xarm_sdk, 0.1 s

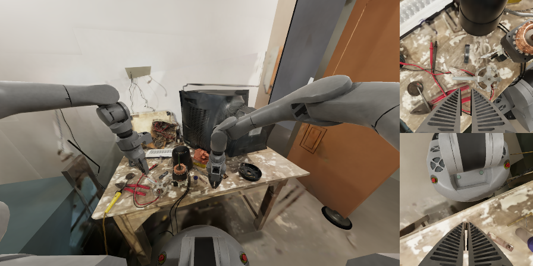R 333 -64 14, 1 0 -100, 19 98 0, 5. L 332 311 128, 12 -7 -99, -53 -85 0, 19. Base. Camera -121 26 589, 89 -1 -45, 0 -100 1
right.set_servo_cartesian([333.4, -63.7, 14.0, 179.8, 0.3, 169.0])
right.set_gripper_position(37)
left.set_servo_cartesian([331.6, 310.8, 128.3, 180.0, -7.9, -31.9])
left.set_gripper_position(137)
base.move(0.0, 0.0, 0.0)

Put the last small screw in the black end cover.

right.set_servo_cartesian([331.4, -65.1, 16.4, 179.9, 0.2, 169.2])
right.set_gripper_position(0)
left.set_servo_cartesian([336.8, 307.2, 127.2, 180.0, -8.1, -32.0])
left.set_gripper_position(136)
